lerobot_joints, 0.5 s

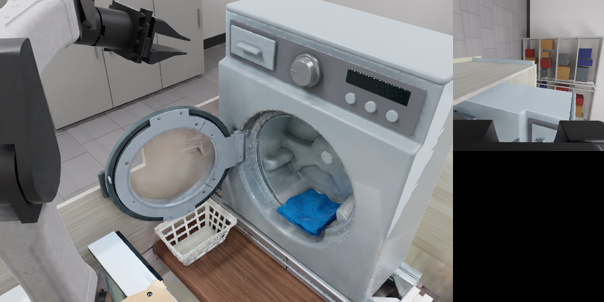R joints 53 81 77 -28 43 -65, 336 201 428, 92 9 -38, 39 -1 92, 20. Camera -41 -324 688, 54 59 -60, 74 -67 0
{"j1.pos": 52.6, "j2.pos": 81.0, "j3.pos": 77.4, "j4.pos": -27.8, "j5.pos": 42.7, "j6.pos": -65.1, "grip.pos": 27}

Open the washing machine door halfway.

{"j1.pos": 56.6, "j2.pos": 95.2, "j3.pos": 98.1, "j4.pos": -66.4, "j5.pos": 34.9, "j6.pos": -42.2, "grip.pos": 18}
